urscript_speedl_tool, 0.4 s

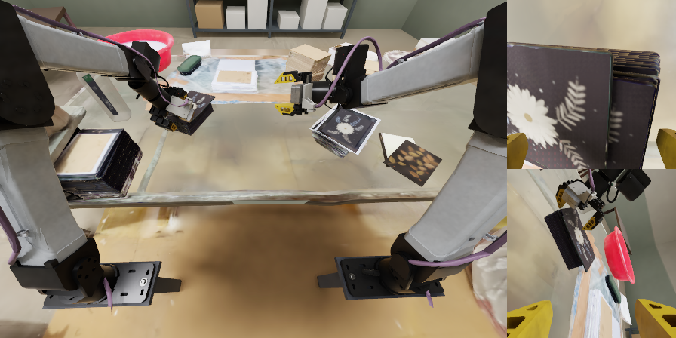R 76 271 462, -96 18 22, -8 -91 40, 56. L -270 393 526, 16 89 42, -34 45 -82, 89. Camera 461, 1 81 58, 100 -1 0

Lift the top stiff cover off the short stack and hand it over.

speedl(in_tool([0.000, 0.000, 0.000, 0.00, 0.00, 0.00]), a=5) # right
rq_move(104) # right
speedl(in_tool([0.000, 0.036, 0.006, -0.01, 0.01, 0.00]), a=5) # left
rq_move(12) # left
